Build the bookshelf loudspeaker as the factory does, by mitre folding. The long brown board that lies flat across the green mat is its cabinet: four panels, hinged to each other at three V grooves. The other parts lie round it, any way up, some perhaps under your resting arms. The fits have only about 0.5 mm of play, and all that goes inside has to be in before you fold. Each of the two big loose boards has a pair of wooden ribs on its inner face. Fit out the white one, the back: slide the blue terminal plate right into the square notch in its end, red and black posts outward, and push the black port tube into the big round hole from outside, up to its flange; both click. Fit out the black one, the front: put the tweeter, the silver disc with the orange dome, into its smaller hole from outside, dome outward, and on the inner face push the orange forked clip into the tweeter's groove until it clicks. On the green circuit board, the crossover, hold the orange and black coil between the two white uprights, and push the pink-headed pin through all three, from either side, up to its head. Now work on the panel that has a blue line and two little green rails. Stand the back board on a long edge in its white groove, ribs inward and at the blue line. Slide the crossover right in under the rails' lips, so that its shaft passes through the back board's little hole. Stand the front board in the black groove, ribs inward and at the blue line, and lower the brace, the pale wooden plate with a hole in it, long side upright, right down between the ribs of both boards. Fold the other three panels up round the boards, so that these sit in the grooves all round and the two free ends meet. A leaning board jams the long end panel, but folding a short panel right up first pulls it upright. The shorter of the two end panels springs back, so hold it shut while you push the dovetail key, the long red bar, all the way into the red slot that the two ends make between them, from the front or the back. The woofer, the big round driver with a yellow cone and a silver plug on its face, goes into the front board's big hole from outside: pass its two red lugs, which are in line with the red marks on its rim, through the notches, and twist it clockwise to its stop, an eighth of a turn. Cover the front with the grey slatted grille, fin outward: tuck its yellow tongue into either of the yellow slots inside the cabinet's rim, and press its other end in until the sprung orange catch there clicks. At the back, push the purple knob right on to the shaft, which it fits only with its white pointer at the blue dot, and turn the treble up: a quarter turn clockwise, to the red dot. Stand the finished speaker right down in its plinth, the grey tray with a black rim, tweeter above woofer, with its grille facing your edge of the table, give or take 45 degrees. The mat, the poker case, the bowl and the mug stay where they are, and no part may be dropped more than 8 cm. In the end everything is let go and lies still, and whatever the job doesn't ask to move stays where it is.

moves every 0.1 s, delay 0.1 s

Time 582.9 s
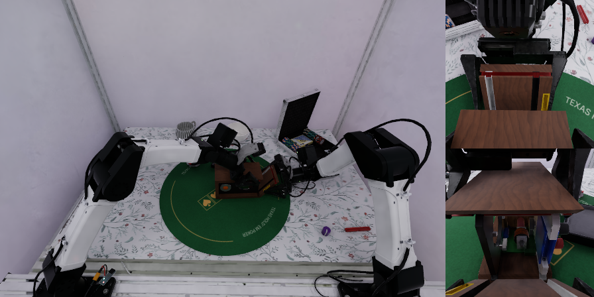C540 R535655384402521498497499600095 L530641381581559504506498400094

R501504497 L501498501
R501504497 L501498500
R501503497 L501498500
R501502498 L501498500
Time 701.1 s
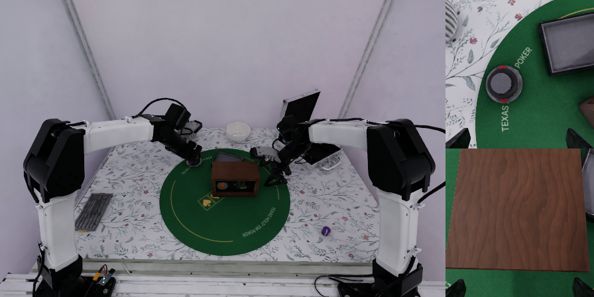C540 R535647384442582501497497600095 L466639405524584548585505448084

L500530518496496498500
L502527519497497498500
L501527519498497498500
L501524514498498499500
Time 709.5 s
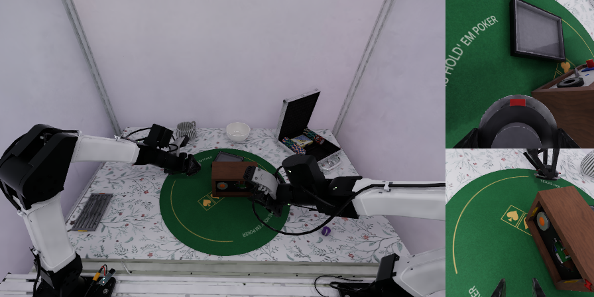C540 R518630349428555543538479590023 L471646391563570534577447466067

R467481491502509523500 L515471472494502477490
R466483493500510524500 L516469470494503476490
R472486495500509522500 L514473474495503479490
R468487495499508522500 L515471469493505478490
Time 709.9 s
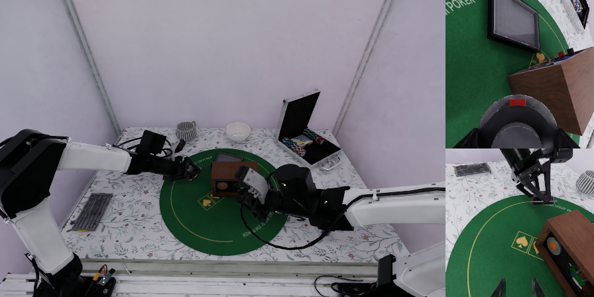C540 R505627344422541547546487588023 L473643380576559529565430471067

R466486499499508523500 L517470467492507477490
R471485500499507520500 L516473470493507480490
R470484504500505518500 L516472464492508480490
R471475510502505518500 L517470462491509479490
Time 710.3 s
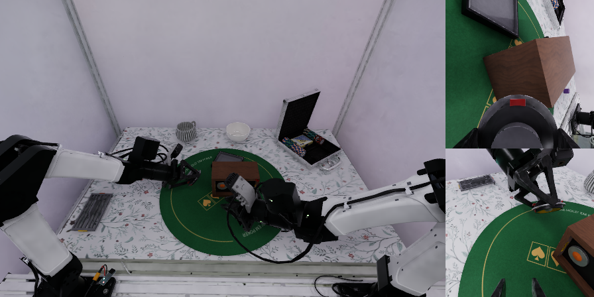C540 R498631343421536549550494586023 L474639374584549523554420475067

R474471511504504516500 L515474466492509482490
R479477510504503513500 L515474466492510483490
R485481507503502510500 L513475471493509485490
R486481508503501509500 L511477469493509486490
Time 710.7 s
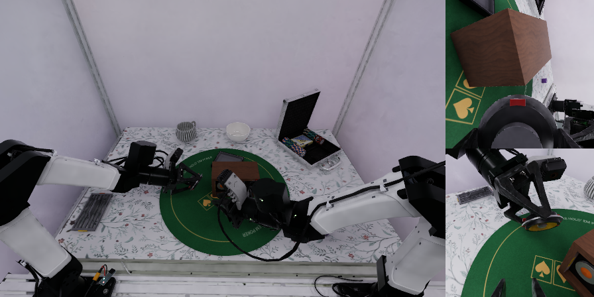C540 R492629346420531551553498585023 L477635365591539515541411480067

R487483508503501508500 L510479470494509487490
R491483506503501508500 L509481479496508490490
R492485506503501507500 L508483482497507491490
R492485506503501507500 L507484484497506493490
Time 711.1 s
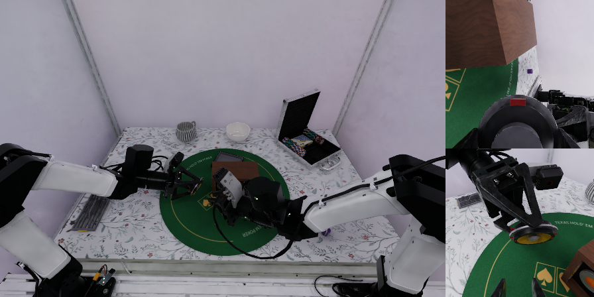C540 R489629347419530551553498585023 L478633359595531508532407484067

R490485507503501507500 L507486482497506493490
R490485507503501507500 L506487481497507494490
R490485506503501507500 L506487482497507494490
R491485506503501507500 L505487483497506494490
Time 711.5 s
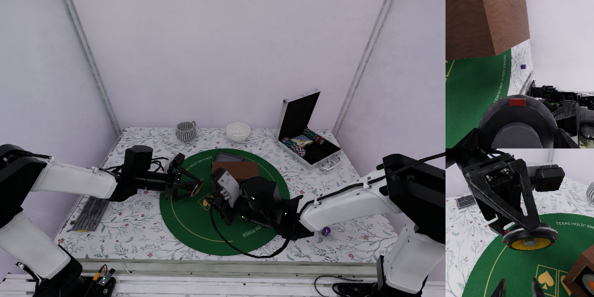C540 R488630348419530551553498585023 L479631357596528504528405487067

R492484506503501507500 L505488484498506494490
R494484505503501507500 L505490486499505495490
R495483504503501507500 L504490489500504496490
R496483503503501507500 L504491491500504497490
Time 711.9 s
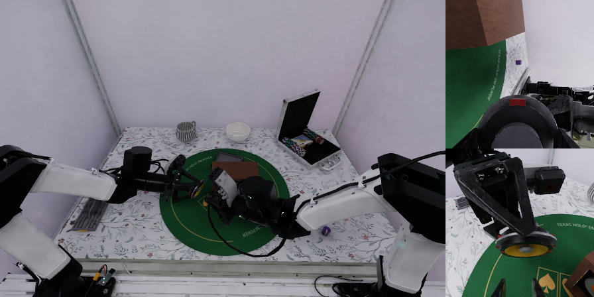C540 R486630348419529551553499585023 L480630354597525501525404488067

R496483503503500507500 L503492491500503497490
R496484503503501507500 L503492491500503497490
R496485503503501506500 L503493492500503498490
R497488502502500505500 L503493493500503498490
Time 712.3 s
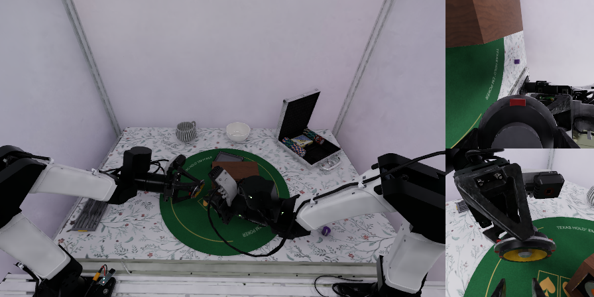C540 R485628349418526552553499585023 L480629353597524500524404488067

R499493502501501503500 L502495496
R500497501 L501498499
hold
R501502501
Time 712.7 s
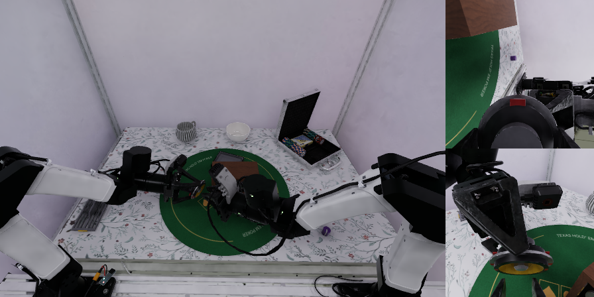C540 R485626349418523552553500585023 L481628352597522498522403488067

R501502501
R501502500
R501502500
R501502500
R501502500
R500502500
R500502499
R500502500
hold
R501502500
R500502499
R500502499
hold
R501502500
R496503502
R493504504499499500500
R492504504
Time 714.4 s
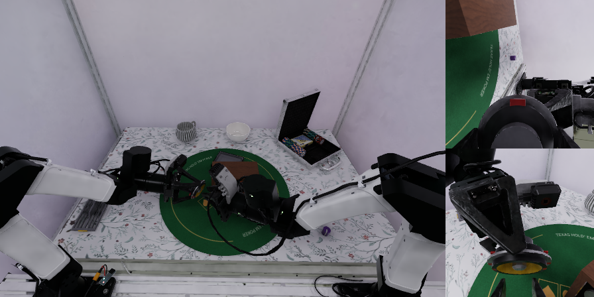C540 R484626350418523553554500584023 L481628352597522498522403488067

R492503504
R493501504
R492499505
R492500506
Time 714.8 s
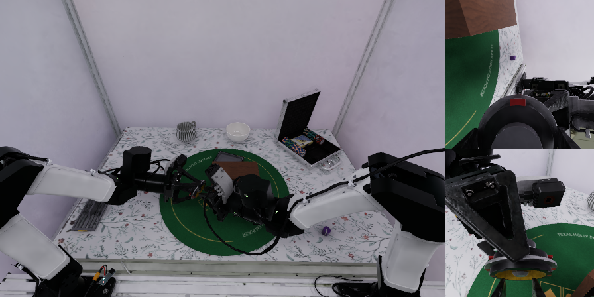C540 R482628351418524553554500584023 L481628352597522498522403488067

R492501506
R494500504
R496500502
R498498500
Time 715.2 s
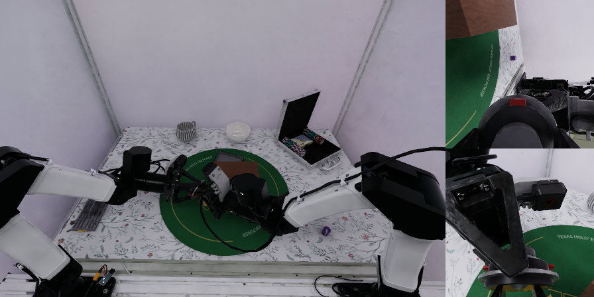C540 R480628352419524553555500584023 L481628352597522498522403488067

R499498500
R499498500
hold
R499498500
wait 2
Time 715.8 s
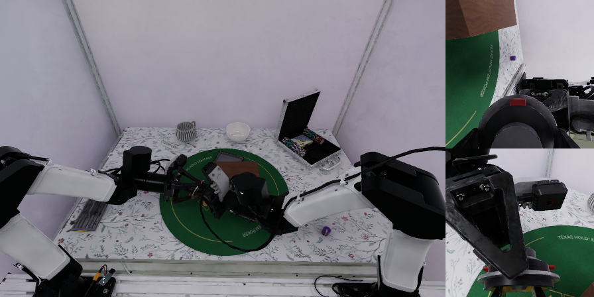C540 R480628352418524552554500584023 L481628352597522498522403488067

R499499500500499500483
R499499500500500500483
R499499500500500500491
R499499499500500500493
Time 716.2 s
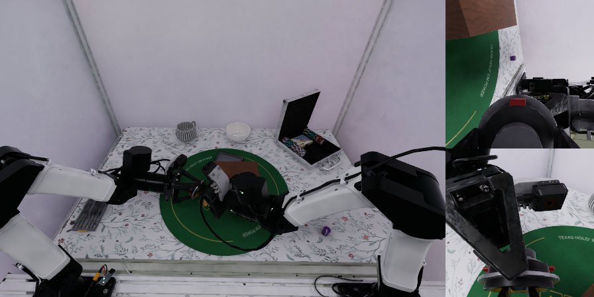C540 R480628353418524552554500584015 L481628352597522498522403488067

R499499499500500500493
R499499499500500500493
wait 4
L500500500500500500518
L500500500500500500518
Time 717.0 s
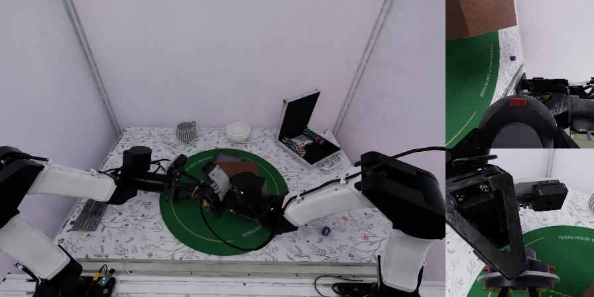C540 R480628353418524552554500584015 L481628352597522498522403488069

L500500500500500500515
hold
hold
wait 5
R513498501499503497490 L490498501500500500511
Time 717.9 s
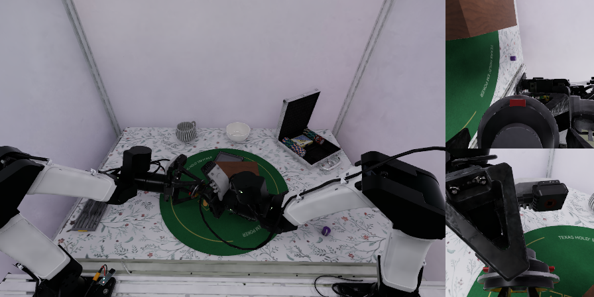C540 R480628353418524552554500584015 L481628352597522498522403488084

R526497502497506494490 L480496502500499500511
R540496502494509490490 L474493502500500500507
R551494502492511487490 L470490502500500500500
R549494505493512488490 L474492497
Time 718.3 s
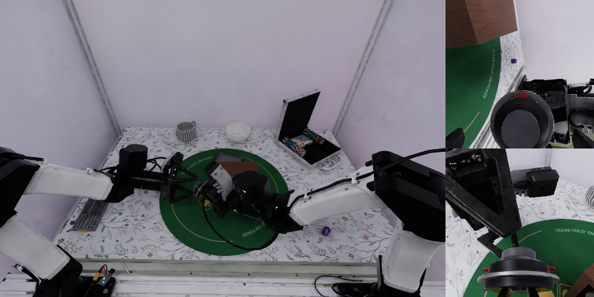C540 R485627352420529553556500583015 L477626355597522500522403487094

R553502505492512486490 L481487501502504501500
R556513503490513483490 L486481507505505501500
R556519501489512481490 L489476512507505501500
R558516501488512482490 L494473516510505501500
